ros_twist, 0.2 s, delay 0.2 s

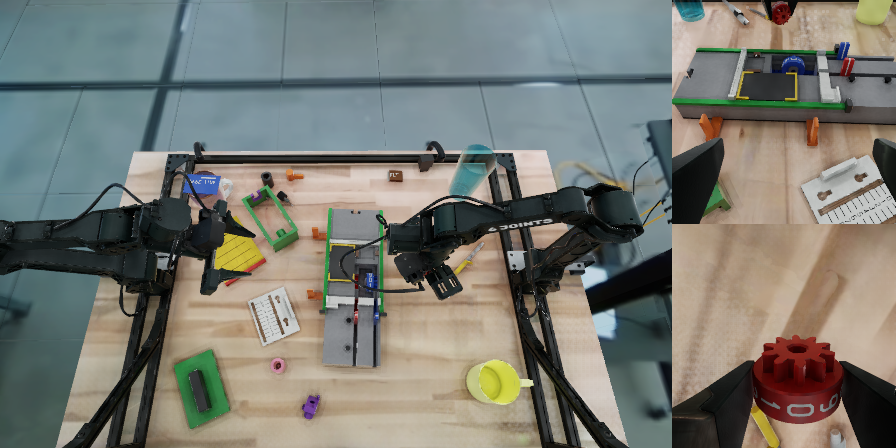R 21 -196 79, 1 -1 -100, 91 41 1, 43. L 11 196 196, 1 -85 -53, -100 -1 0, 80. Camera -262 10 937, 42 0 -91, 0 -100 -1

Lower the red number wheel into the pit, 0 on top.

right_twist: {linear: {x: -0.008, y: 0.060, z: 0.013}, angular: {x: 0.01, y: 0.03, z: -0.16}}
right_gripper: {position: 0.000}
left_twist: {linear: {x: 0.000, y: 0.000, z: 0.000}, angular: {x: 0.00, y: 0.00, z: 0.00}}
left_gripper: {position: 0.081}
